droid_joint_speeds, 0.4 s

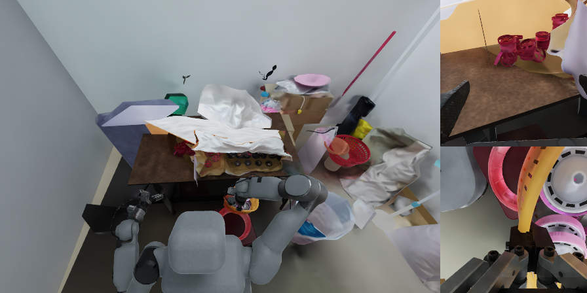R joints 78 60 -128 123 87 -39 -23, 316 -178 64, -5 -2 -100, 98 -20 -4, 3. L joints 97 -64 -72 -135 -38 32 25, 423 341 212, 95 -22 -24, -23 -97 -2, 100. Camera -77 -66 1216, 63 1 -78, 1 -100 -1

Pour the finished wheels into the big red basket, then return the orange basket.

[-0.33, 0.24, 0.05, 0.05, 0.50, 0.24, 0.58, 1.00, 0.00, 0.00, 0.00, 0.00, 0.00, 0.00, 0.00, 0.00]
